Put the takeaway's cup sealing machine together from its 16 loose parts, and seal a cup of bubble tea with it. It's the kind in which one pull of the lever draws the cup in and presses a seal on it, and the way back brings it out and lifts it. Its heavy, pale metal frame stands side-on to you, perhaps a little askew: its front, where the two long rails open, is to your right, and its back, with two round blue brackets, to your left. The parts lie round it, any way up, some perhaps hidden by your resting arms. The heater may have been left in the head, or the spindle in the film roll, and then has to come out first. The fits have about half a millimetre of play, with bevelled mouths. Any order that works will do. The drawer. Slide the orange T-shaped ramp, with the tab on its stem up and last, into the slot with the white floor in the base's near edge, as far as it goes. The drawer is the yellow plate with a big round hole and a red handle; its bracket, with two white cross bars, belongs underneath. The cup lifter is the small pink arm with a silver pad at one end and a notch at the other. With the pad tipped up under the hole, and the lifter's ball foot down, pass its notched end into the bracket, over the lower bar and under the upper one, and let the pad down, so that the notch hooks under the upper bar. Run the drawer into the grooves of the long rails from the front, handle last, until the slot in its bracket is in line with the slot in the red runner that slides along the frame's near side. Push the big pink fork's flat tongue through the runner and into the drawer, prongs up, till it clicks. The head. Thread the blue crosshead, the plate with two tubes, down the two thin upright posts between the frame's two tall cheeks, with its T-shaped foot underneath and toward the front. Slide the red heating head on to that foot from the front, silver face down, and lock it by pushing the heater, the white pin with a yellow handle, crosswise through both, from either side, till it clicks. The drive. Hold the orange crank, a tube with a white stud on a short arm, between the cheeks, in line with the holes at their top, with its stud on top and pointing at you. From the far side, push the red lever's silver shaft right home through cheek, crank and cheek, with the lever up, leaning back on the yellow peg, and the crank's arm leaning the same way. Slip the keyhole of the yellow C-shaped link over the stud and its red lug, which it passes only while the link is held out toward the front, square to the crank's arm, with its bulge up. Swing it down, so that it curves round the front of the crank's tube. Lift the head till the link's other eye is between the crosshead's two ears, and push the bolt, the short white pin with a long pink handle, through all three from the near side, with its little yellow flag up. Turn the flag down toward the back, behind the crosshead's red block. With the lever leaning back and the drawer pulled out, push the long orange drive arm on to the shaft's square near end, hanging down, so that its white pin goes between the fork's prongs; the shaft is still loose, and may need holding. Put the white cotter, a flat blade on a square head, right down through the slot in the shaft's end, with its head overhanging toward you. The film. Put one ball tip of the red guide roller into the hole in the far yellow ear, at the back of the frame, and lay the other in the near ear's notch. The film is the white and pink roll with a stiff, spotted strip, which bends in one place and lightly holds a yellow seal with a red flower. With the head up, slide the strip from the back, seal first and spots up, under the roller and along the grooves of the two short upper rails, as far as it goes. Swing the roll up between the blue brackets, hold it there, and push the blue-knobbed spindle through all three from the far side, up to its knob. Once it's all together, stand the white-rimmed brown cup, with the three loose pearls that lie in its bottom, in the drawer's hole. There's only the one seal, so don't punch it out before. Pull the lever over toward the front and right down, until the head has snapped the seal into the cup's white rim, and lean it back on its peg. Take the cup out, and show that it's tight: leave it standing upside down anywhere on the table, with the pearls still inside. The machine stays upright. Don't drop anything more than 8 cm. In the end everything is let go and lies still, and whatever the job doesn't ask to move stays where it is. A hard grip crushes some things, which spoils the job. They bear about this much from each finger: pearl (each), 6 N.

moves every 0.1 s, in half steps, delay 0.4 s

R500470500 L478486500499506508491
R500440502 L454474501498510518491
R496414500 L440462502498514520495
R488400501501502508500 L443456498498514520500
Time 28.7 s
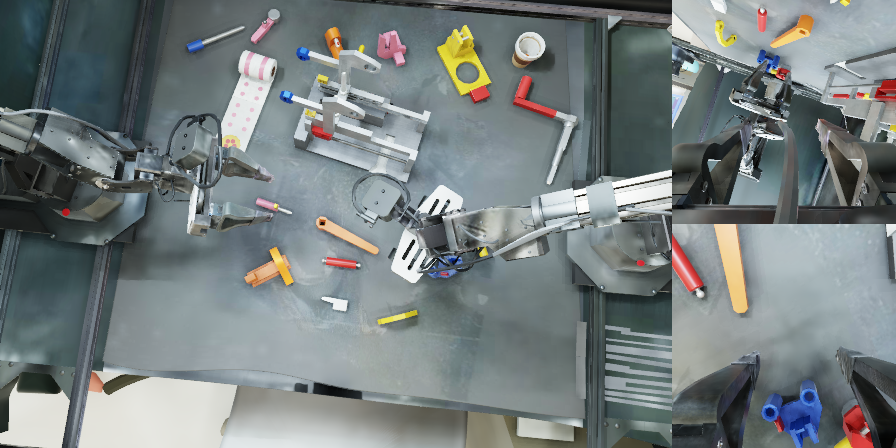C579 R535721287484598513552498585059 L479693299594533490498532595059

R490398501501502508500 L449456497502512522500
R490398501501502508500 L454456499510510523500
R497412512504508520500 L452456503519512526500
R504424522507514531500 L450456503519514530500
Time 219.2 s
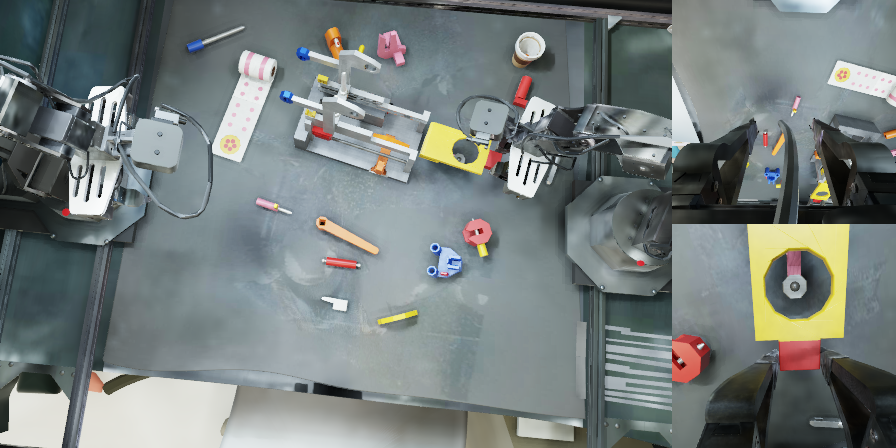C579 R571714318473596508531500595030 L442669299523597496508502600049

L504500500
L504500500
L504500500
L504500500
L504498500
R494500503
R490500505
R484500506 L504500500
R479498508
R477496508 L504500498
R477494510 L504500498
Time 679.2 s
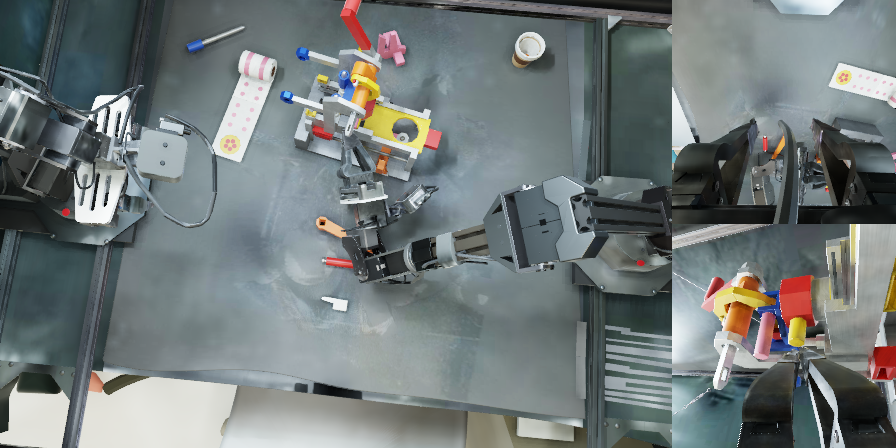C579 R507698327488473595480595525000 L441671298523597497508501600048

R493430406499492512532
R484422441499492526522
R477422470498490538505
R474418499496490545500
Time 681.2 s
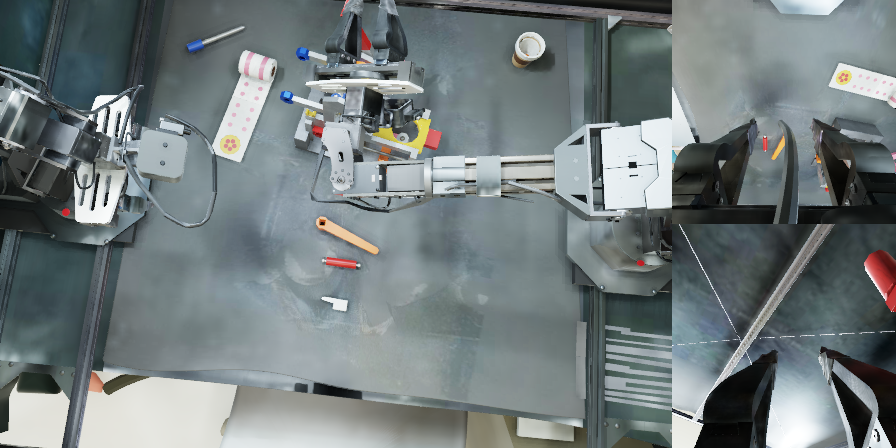C579 R516638354519477595419551529031 L441671298523597497508501600048

R534488543493508515500
R546488556490510517500
R532488541493508513500
R530498539491508515500
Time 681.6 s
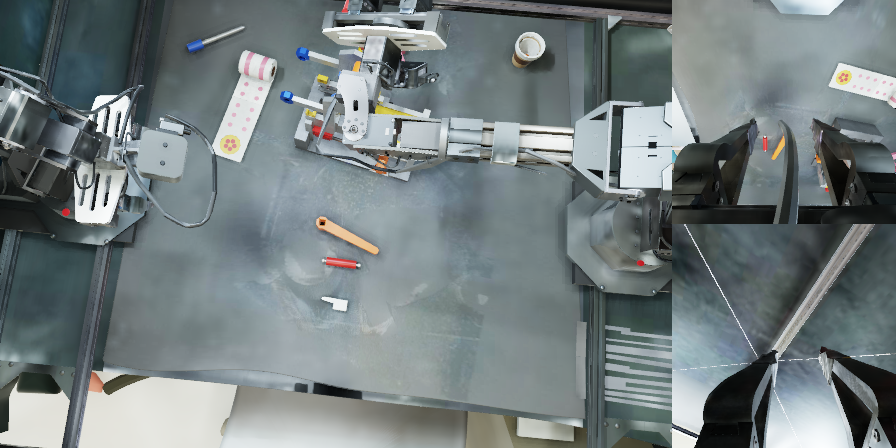C579 R523634363527481594418546533031 L441671298523597497508501600048

R534510541490508519500
R541514546486510522500
R530506535491508515500
R529512533490508517500
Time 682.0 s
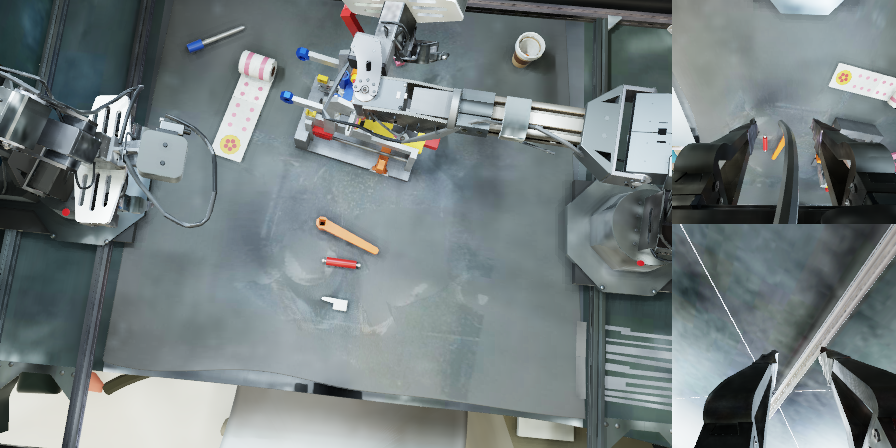C579 R531635372535488593418543537031 L441671298523597497508501600048

R531520533488510521500
R534524539486510522500
R540528542484514524500
R542534542485514528500
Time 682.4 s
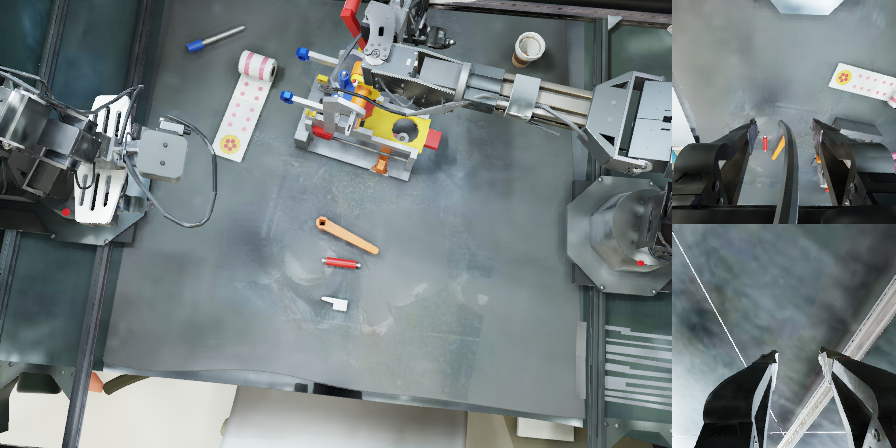C579 R538639380543499590417539540031 L441671298523597497508501600048

R531530533486510523500
R529536529486512525500
R531542529485514530500
R518532520488510523500
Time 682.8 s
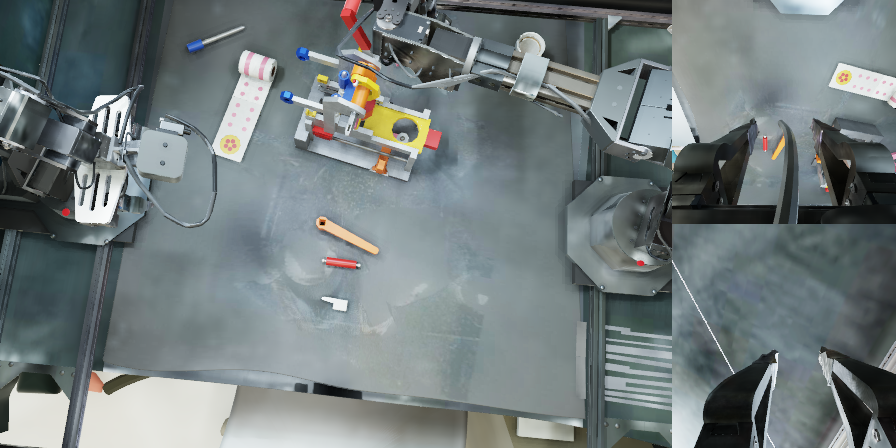C579 R547645388550514585416533544031 L441671298523597497508501600048

R514540521486510525500
R510556519485512530500
R504572516481514534500
R499582514479516534500
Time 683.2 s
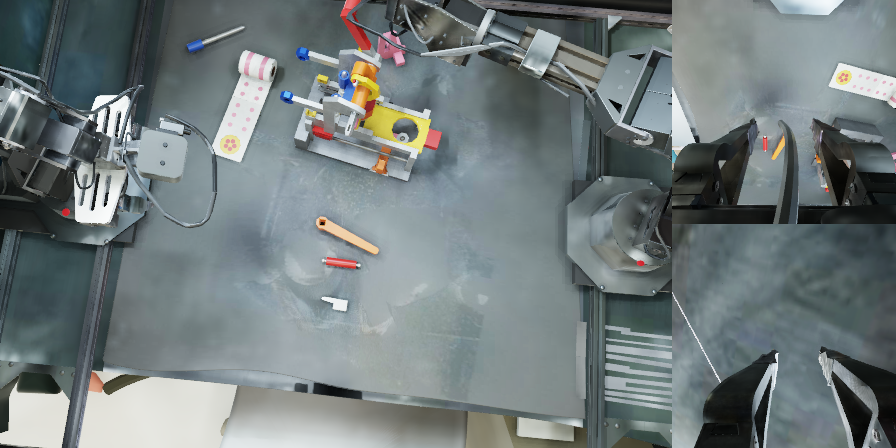C579 R554652393555530578417526549031 L441671298523597497508501600048

R488584505480518536500
R482586500480518536500
R473586495480518536500
R471584493480518536500
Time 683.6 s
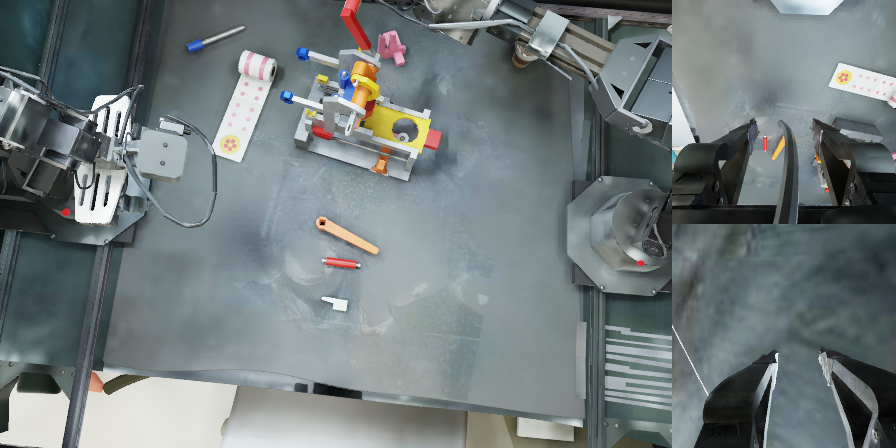C579 R558662396555548568418516555031 L441671298523597497508501600048

R467582489482518536500
R462580486482518536500
R460576484479520534500
R458574482479520534500
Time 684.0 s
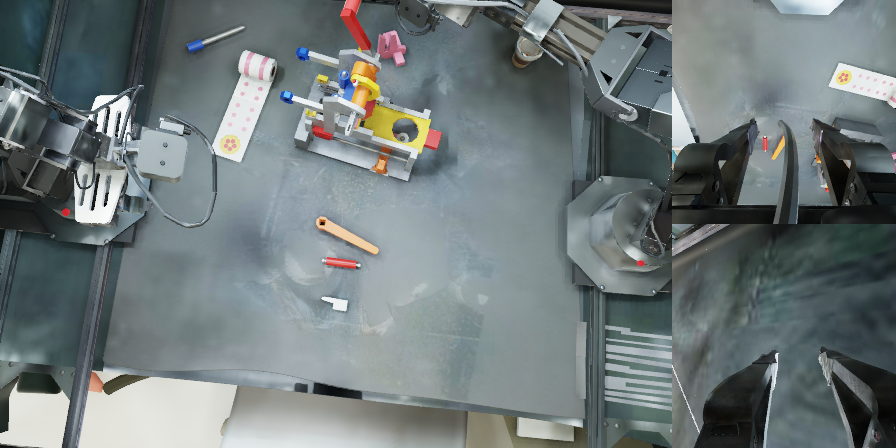C579 R557676395551568553423507564031 L441671298523597497508501600048

R456568482481522534500
R454566481481524534500
R445560475481524534500
R437556472479524534500
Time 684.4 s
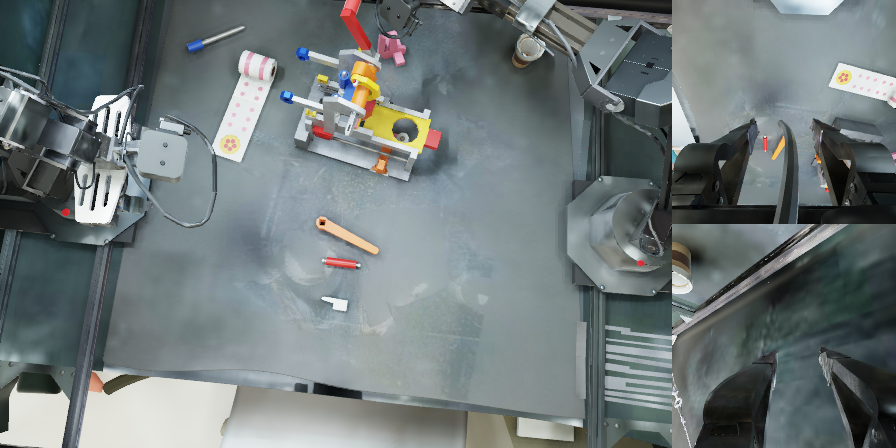C579 R553689392541583538432501573031 L441671298523597497508501600048

R426550467482524536500
R422546464483524534500
R439528474488516523500
R445526475490514521500
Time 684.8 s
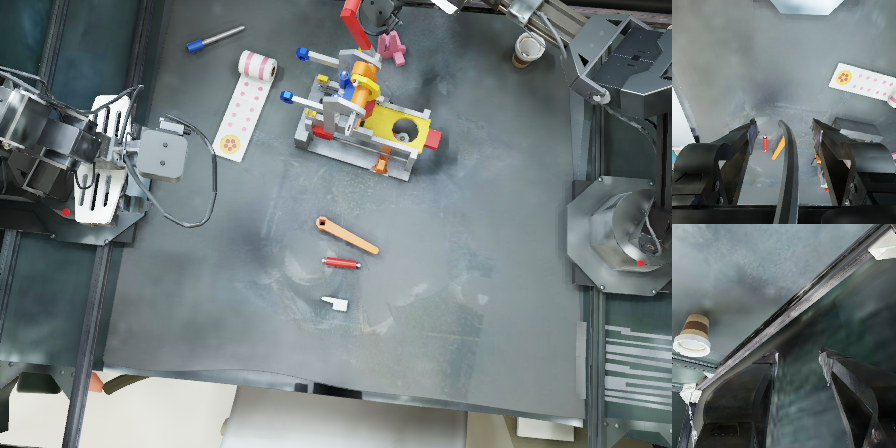C579 R547699389529593521444498583031 L441671298523597497508501600048

R445524475490514519500
R447524477490514519500
R454520479491510515500
R462518484491508513500
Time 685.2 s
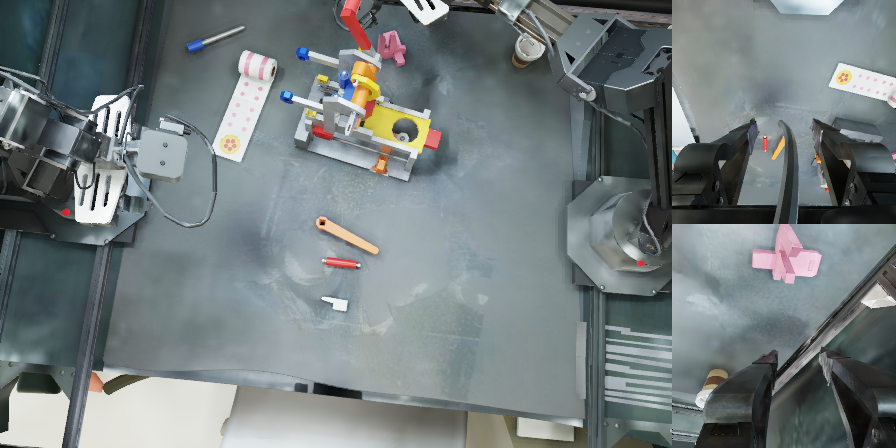C579 R539705384517598510456499590031 L441671298523597497508501600048

R469520487491508513500
R473520489491508511500
R479520494491508509500
R479518494493508509500
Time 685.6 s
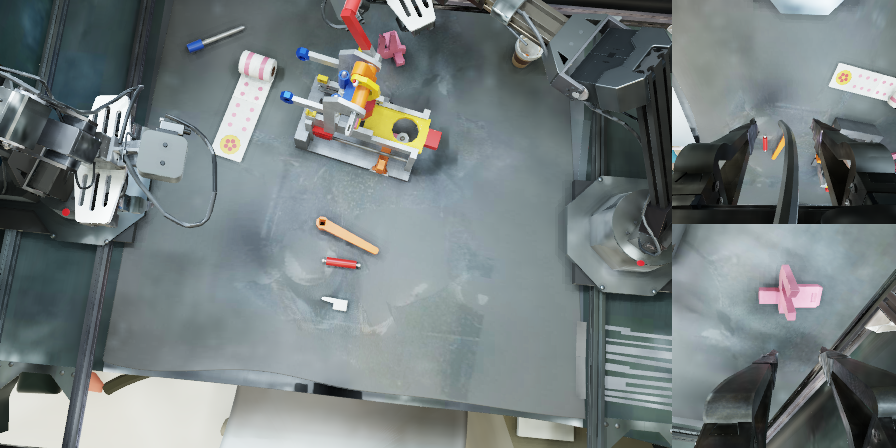C579 R534708381510599503463501593031 L441671298523597497508501600048

R477518492493506509500
R475516492493506509500
R479514494495506507500
R481506494497502506500
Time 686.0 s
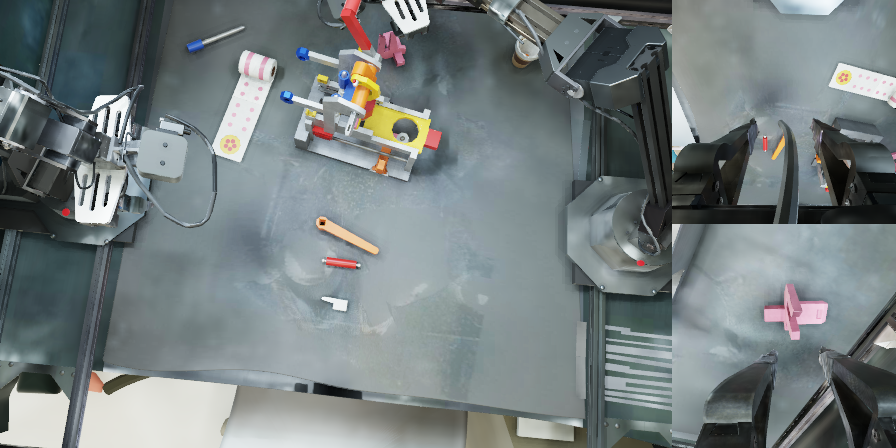C579 R532711380506600497467504594031 L441671298523597497508501600048

R484502498
R484502498
R485504495
R484502498
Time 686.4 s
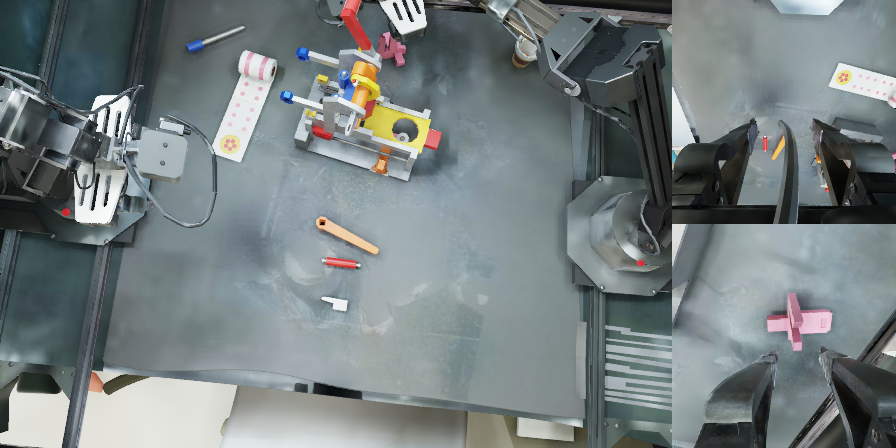C579 R531712379504600494469507595031 L441671298523597497508501600048

R486504497
R486504497
R486502497
R486502497
R483502496
R486502497
R490502497
R492502497
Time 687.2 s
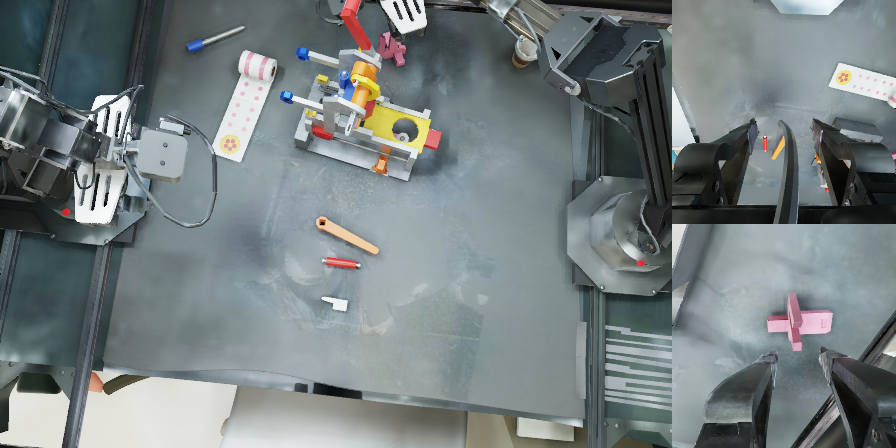C579 R531712379503600494470507595031 L441671298523597497508501600048

R492502497
R492500497
R492500497
R492502497
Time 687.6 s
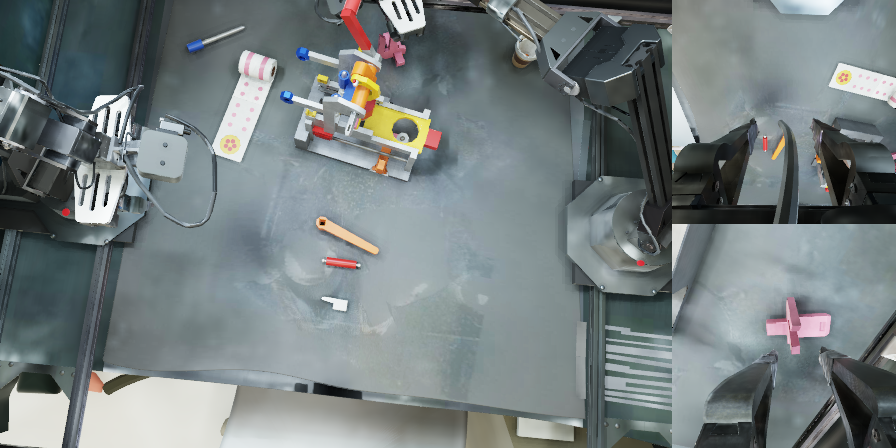C579 R530713379502600494470507595031 L441671298523597497508501600048

R492500497
R492500497
R492502497
R492502497
R492500497
R492500497
R492500497
R492500497
R493506495
R491512493
R493512495
R497518492
R497518490498500498500
R497516492
R497520488
R499522490496500498500
